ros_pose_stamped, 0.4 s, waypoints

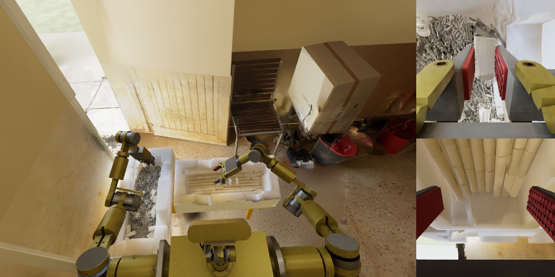R 532 -16 170, 1 67 -74, -100 1 0, 78. L 642 383 181, 15 -19 -97, -15 -97 17, 18. Camera -112 16 1328, 63 0 -77, -4 -100 -3
right_pose: {position: {x: 0.5325, y: -0.0160, z: 0.1701}, orientation: {x: -0.656, y: 0.664, z: 0.253, w: 0.255}}
right_gripper: {position: 0.0776}
left_pose: {position: {x: 0.6415, y: 0.3825, z: 0.1815}, orientation: {x: 0.990, y: -0.067, z: 0.081, w: 0.091}}
left_gripper: {position: 0.0183}

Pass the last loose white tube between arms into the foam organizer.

right_pose: {position: {x: 0.5048, y: 0.0479, z: 0.2766}, orientation: {x: -0.646, y: 0.643, z: 0.288, w: 0.295}}
right_gripper: {position: 0.0825}
left_pose: {position: {x: 0.5834, y: 0.2994, z: 0.2611}, orientation: {x: 0.961, y: 0.011, z: 0.051, w: 0.272}}
left_gripper: {position: 0.0047}
